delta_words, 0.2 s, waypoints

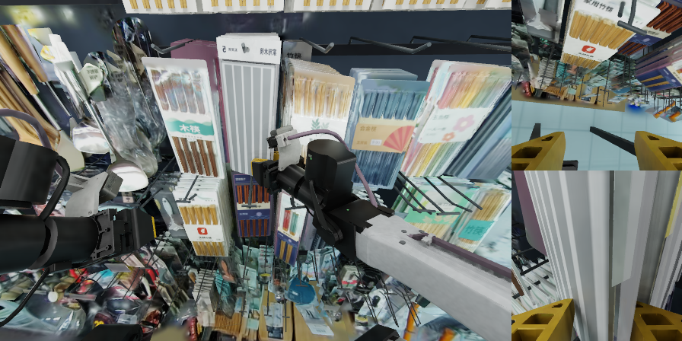R 14 270 392, -58 8 81, 81 1 58, 30. L -211 297 205, 25 77 59, 92 -37 9, 46. Camera 1365, -1 61 79, 100 1 0

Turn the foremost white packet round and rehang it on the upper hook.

R up 4 near 14 ccw 4 tipleft 1 close 6 L right 0 close 1
